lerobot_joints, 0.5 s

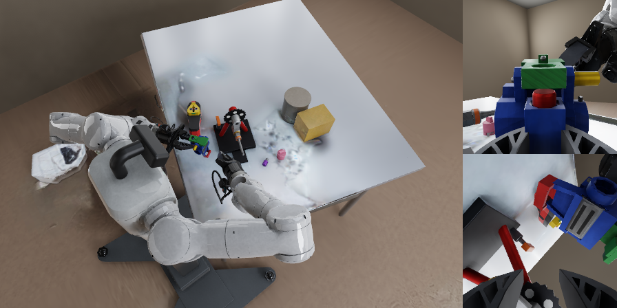R joints 22 -53 -62 -124 -46 19 -17, 332 55 162, 22 89 -40, -55 45 70, 29. L joints -43 38 85 -104 -52 -41 -53, 264 187 135, 52 -85 12, -85 -53 -4, 25. Camera -6 -449 1199, 30 41 -86, 81 -59 0
{"right_j1.pos": 22.2, "right_j2.pos": -52.5, "right_j3.pos": -61.7, "right_j4.pos": -123.5, "right_j5.pos": -45.9, "right_j6.pos": 19.2, "right_j7.pos": -16.8, "right_grip.pos": 32, "left_j1.pos": -42.9, "left_j2.pos": 38.5, "left_j3.pos": 84.6, "left_j4.pos": -103.7, "left_j5.pos": -51.7, "left_j6.pos": -40.9, "left_j7.pos": -53.0, "left_grip.pos": 28}

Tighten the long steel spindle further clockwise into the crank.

{"right_j1.pos": 13.0, "right_j2.pos": -51.3, "right_j3.pos": -61.9, "right_j4.pos": -116.4, "right_j5.pos": -50.3, "right_j6.pos": 27.7, "right_j7.pos": -23.5, "right_grip.pos": 33, "left_j1.pos": -42.9, "left_j2.pos": 38.5, "left_j3.pos": 84.6, "left_j4.pos": -103.7, "left_j5.pos": -51.7, "left_j6.pos": -40.9, "left_j7.pos": -53.0, "left_grip.pos": 0}
